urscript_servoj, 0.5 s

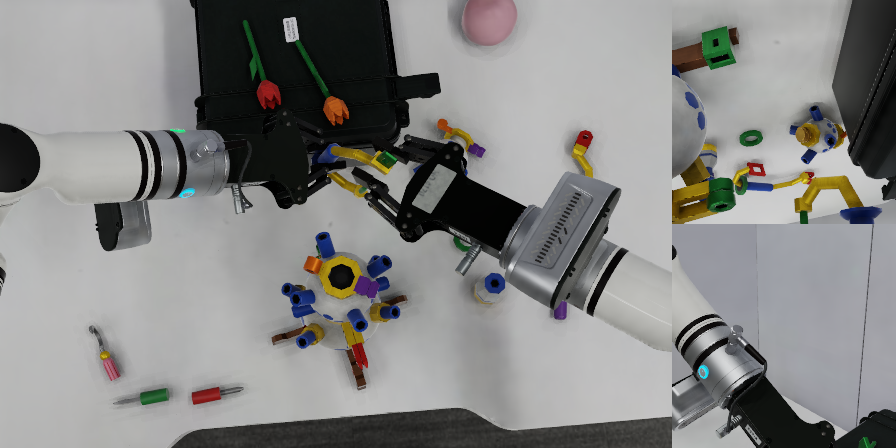R joints 1 114 -102 -92 86 41 -74, 404 -22 280, 57 77 -28, 81 -59 3, 28. L joints -46 -108 89 45 -82 -66 -84, 442 21 201, 22 -76 -61, 97 13 19, 14. Camera 160 27 977, 27 -1 -96, -5 -100 0
servoj([0.0234, 1.9929, -1.7820, -1.6078, 1.4982, 0.7194, -1.2885]) # right
rq_move(137) # right
servoj([-0.7974, -1.8851, 1.5475, 0.7901, -1.4322, -1.1463, -1.4632]) # left
rq_move(197) # left

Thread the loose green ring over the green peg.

servoj([-0.0586, 1.9131, -1.7793, -1.6931, 1.5724, 0.7437, -1.3007]) # right
rq_move(135) # right
rq_move(255) # left
